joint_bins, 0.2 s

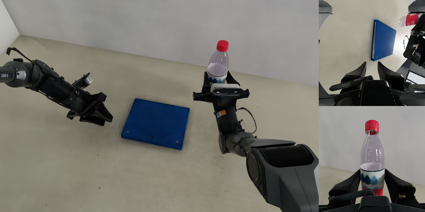R joints 19 146 -84 2 -64 0, 592 -83 113, 94 33 10, 33 -94 -1, 61. L joints 7 122 -71 -51 61 35, 380 211 63, 6 -67 -74, 11 -73 67, 30. Camera 18 -54 691, 58 16 -80, 26 -97 0

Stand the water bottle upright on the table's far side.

128 129 127 128 128 127 51 128 136 124 125 131 130 76
